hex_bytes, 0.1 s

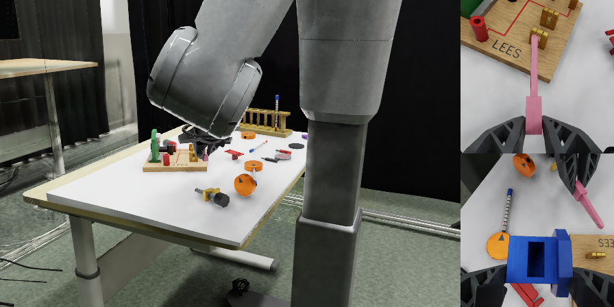R -4 229 1067, 1 86 -51, -100 0 -2, 48. L -62 319 912, -16 81 56, 90 -11 42, 11. Camera 389, 0 32 95, 100 0 0

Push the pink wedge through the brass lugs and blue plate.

800800800800800800F568357E68407957D2905FFF
